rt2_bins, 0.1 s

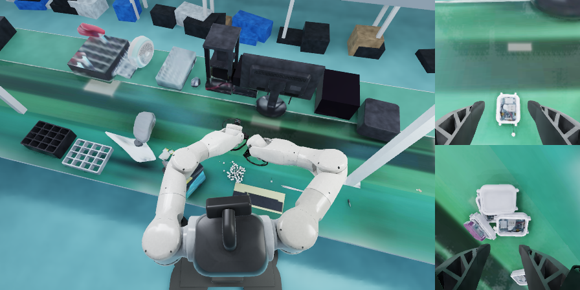R 509 -191 67, 46 -9 -88, -44 84 -32, 36. L 602 -106 64, 54 -20 -82, -35 -94 0, 51. Camera -110 26 1211, 49 -2 -87, -7 -100 -2

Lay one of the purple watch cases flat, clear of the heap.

0 128 128 128 128 128 128 145 128 128 128 128 128 128 93
